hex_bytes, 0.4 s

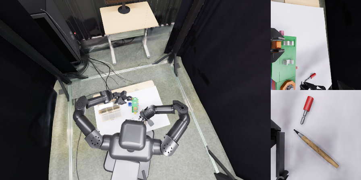R 114 1219 221, 2 96 27, -79 18 -58, 7. L -24 1165 374, 84 54 1, 1 0 -100, 16. Camera 1294, 2 92 38, 100 -2 0

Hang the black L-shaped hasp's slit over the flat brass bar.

7A06EB82085B6B4B07FFF800800800800800800FFF
